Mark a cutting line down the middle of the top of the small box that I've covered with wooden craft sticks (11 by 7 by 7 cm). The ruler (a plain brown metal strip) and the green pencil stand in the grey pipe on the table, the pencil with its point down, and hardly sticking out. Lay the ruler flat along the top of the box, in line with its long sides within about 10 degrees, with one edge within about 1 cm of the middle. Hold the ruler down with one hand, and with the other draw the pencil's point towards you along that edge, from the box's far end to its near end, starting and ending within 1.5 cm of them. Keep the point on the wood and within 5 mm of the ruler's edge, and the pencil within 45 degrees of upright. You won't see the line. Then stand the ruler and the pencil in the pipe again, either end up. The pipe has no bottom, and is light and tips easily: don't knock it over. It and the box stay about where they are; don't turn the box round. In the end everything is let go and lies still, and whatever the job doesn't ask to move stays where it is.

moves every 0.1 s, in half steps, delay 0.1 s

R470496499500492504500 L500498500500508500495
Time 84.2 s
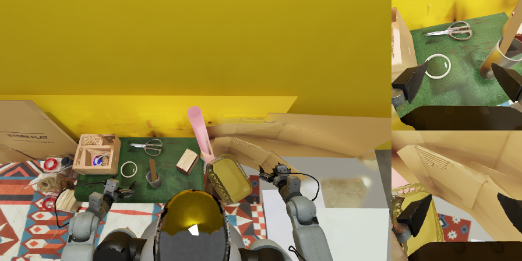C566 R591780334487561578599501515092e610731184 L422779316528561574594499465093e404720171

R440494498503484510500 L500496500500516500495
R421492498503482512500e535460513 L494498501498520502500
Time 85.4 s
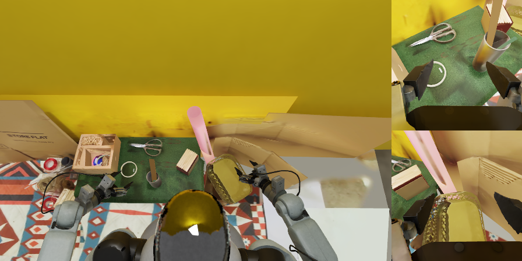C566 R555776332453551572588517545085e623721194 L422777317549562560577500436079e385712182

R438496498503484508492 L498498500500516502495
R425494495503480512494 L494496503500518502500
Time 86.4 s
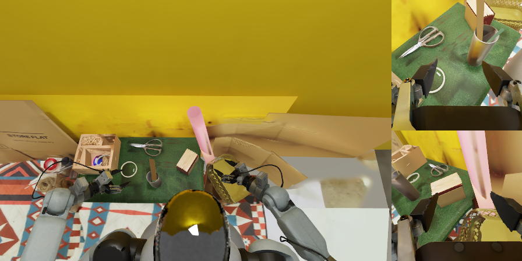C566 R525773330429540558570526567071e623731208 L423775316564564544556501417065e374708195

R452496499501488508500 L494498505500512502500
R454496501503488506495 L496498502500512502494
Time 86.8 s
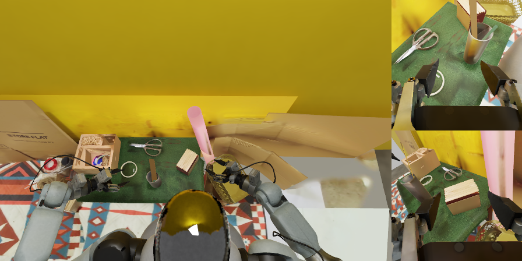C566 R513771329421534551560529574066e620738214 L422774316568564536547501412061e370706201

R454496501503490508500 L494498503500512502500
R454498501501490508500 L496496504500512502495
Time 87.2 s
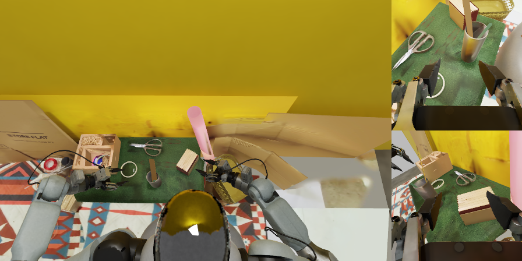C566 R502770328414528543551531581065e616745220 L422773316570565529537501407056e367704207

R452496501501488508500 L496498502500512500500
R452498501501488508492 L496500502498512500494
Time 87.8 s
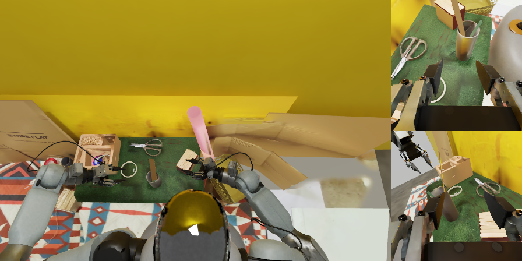C566 R484768328407519530535533588058e607755231 L421772317573566517521501402050e363701217

R438496498503484508500 L498498498498516500495
R430492499503484510500 L498496502500518500500e487472546
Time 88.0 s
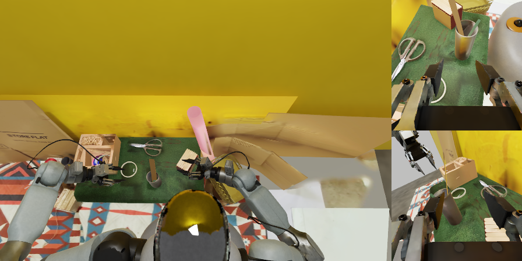C566 R478767327404516525529533590058e604757235 L422772316574566512515501401047e362700220

R452496501501488508500 L496500502500512502500e489474533
R462500500501490506492 L494500501498510502494
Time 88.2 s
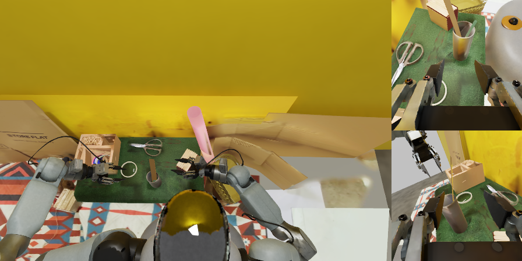C566 R473767327403513520523533591058e600759239 L421771317575566509510501401046e361697224

R462498502503490506492 L496498500498510500494
R462498498500492504494 L496500502500508500500
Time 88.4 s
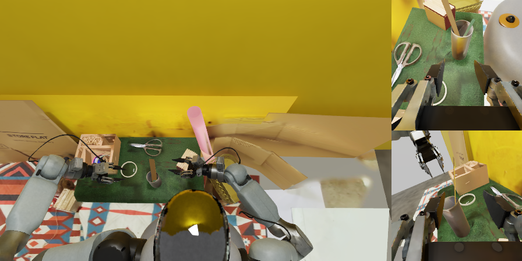C566 R469766326402511517519533592052e598761241 L421771317575566506507501400042e360696226

R472500501500494504500 L498500500500508502500
R478500500500494504500 L498500498500506502500
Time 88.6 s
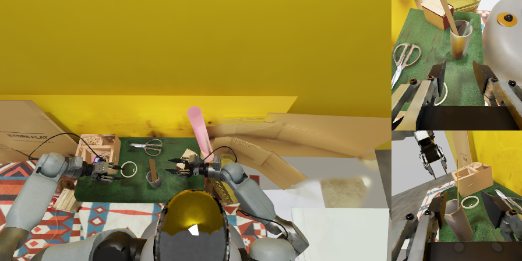C566 R466766326402509515517533593050e596762244 L421771316575566504504501400040e360695228

R482500502 L498498500500506500500
R484500502502496502500 Le497486514
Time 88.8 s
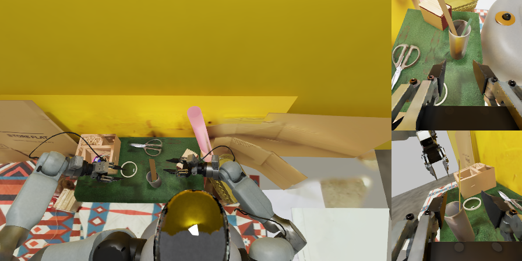C566 R465766326401508513515533593050e594762245 L421771316575566502502501400040e360695229

R486500499 L498500502500504500500
R486500501500496502500
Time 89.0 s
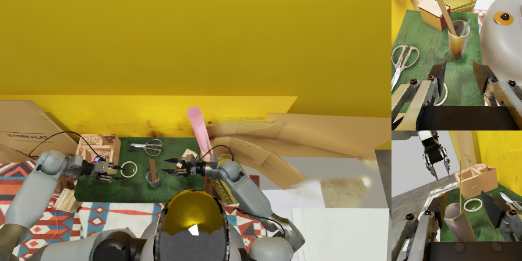C566 R463766326401508512514532594050e593763246 L421771316575566501501501400040e360694230

R486498499 L498500502500504502500
R486498501500496502500
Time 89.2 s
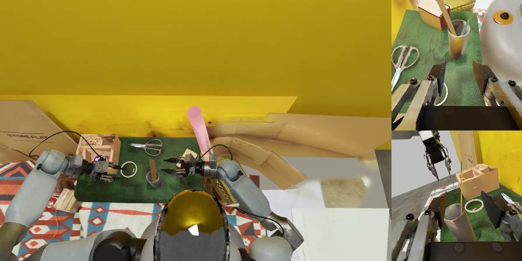C566 R462766326401507511513533594050e592763247 L421771316575566501500501400040e359693231

R492500499
hold
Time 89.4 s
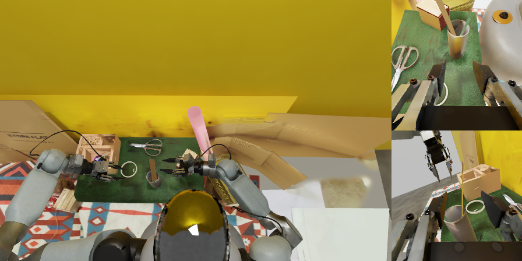C566 R461765326401506510511533594050e592763248 L421771317575567500499501400040e359693231

hold
hold
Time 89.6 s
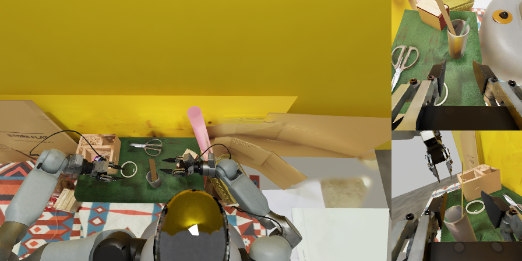C566 R461765326401506510511533594050e592763248 L421771317574567500499501400040e359693232

hold
R478502502502502498480
R456504504504502498480
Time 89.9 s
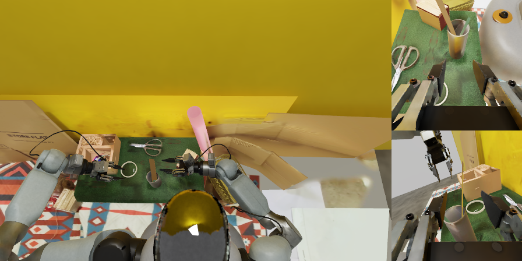C566 R460766327401507511512532594046e590764248 L421771317574567500499501400040e359693232

R450500501502500500478
R458502504500500500488
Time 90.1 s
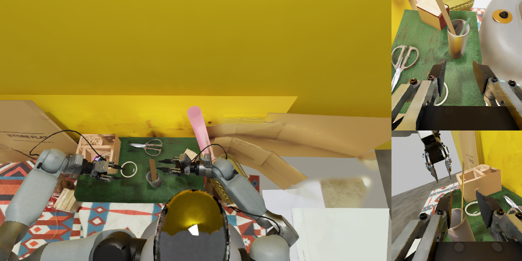C566 R454766327401507511512531594030e588765250 L421771317574567500499501400040e359693232

R464504506500502500490
R464504506500500500495
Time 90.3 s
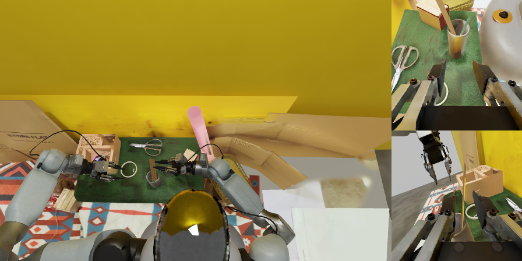C566 R451766327401507511513531594023e585766251 L421771317574567500499501400040e359693232

R478502502500500500477
R494500503500500500479
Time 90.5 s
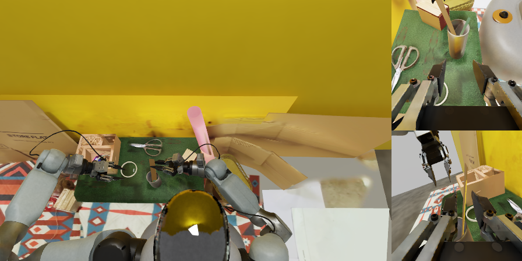C566 R448766327401507511512531594014e583766252 L421771317574567500499501400040e359693232

R500500502500500500487
R500500500
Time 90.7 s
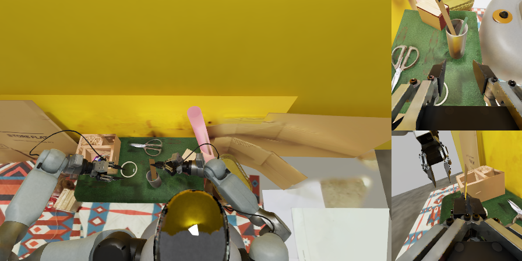C566 R448766327401507511512531594002e583766252 L421771317574567500499501400040e359693232

hold
hold
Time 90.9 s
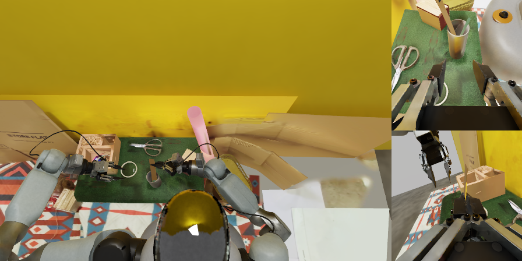C566 R448766327401507511512531594002e583766252 L421771317574567500499501400040e359693232

R500476504502500500499
R501452506504500500499
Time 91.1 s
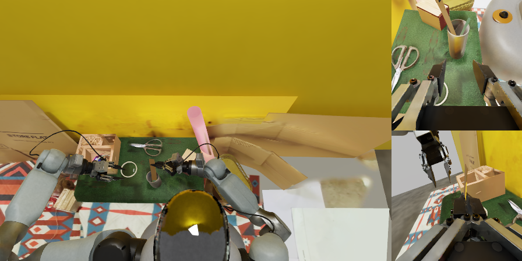C566 R448766327401507510512531594002e583766252 L421771317574567500499501400040e359693232

R503426510506502499499 Le499490506
R503420510506502499499 Le499488506
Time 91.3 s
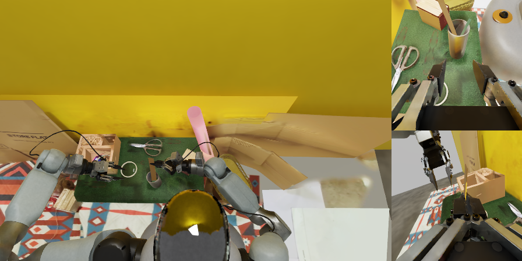C566 R448760328401508511513530595002e583766254 L421771316574567500499501400040e359692232

R503424506506500501499
R503424506506500501499
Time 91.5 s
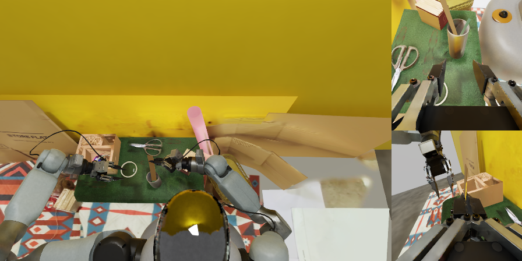C566 R448753329401508511513528595002e583765255 L421771316574567500499501400040e359691232

R501422506506500499499e514482535
R501414506508500501499e516478543
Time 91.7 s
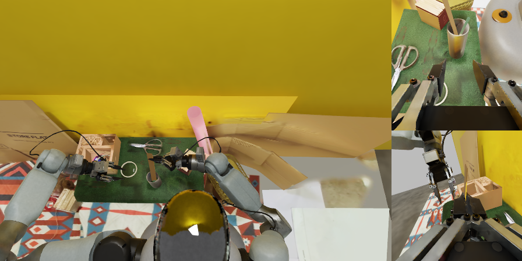C566 R448745329401507512513527595002e584764258 L421771316574567500499501400040e359691232

R500448502506500499499
R500452500504500500499
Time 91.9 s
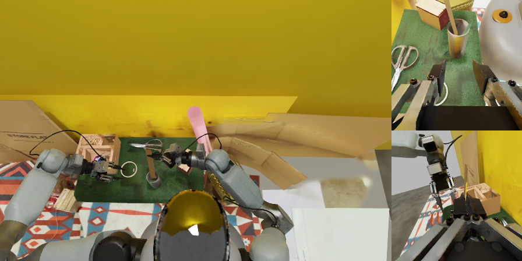C566 R448739330401507512513524596002e585762261 L421771316574567500499501400040e359691232

R502438502506500499499
R503424506510500499499e519470544
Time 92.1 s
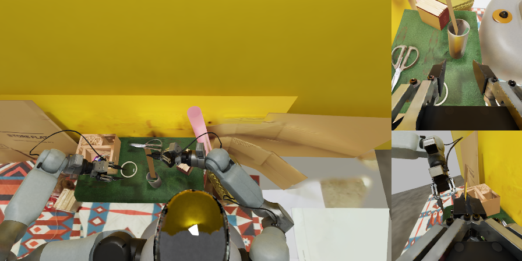C566 R448735330401508512513523596002e586761264 L421771316574567500499501400040e359691232

R508452499518500496499e538462538
R513484493527502489499
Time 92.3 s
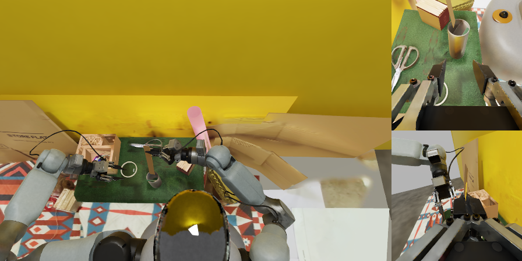C566 R449728331401508513514518597002e588758267 L421771317574567500499501400040e359691232

R517508486531502487499
R518514482535502488499
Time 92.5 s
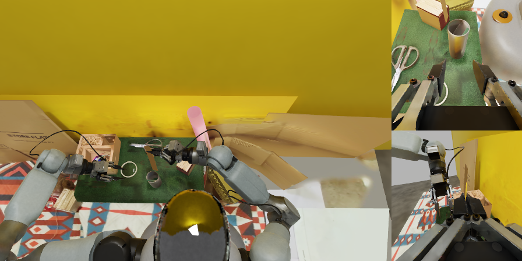C566 R451729330402511515516506599002e592755268 L421771317574567500499501400040e359691232

R518524482535502486499e552470493
R518524480535502486499e549470491 Le499490506
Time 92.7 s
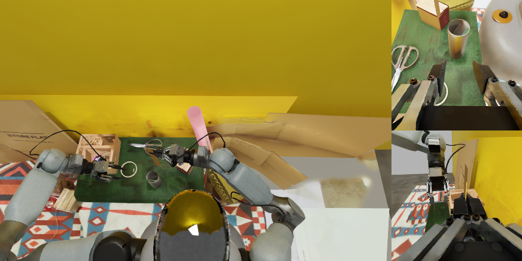C566 R453732328403514518517493598002e597753267 L421771317574567500499501400040e359691232

R518524480537502486499 Le499488506
R518524480535502486499
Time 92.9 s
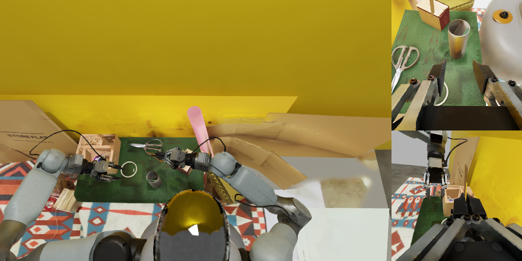C566 R455735327404516521517478596002e601750266 L421771317574567500499501400040e359690233

R518528480533502489499
R518532480535502488499
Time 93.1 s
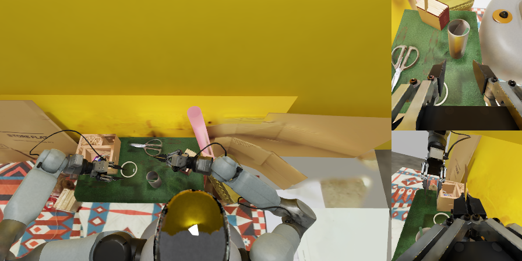C566 R457738326405518524517465592002e605748264 L421771317574567500499501400040e359690233

R518538478533504487499
R518540478533504487499
